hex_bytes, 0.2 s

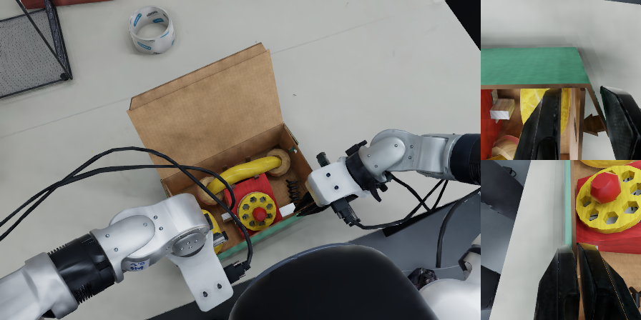R 96 610 147, -69 63 -35, -46 -1 89, 2. L -67 611 78, 3 100 -7, -89 -1 -46, 24. Camera 674, 0 93 36, 100 0 0

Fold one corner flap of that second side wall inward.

8008008008078047FFFFF7F17FE7FC8057EF7F9FFF
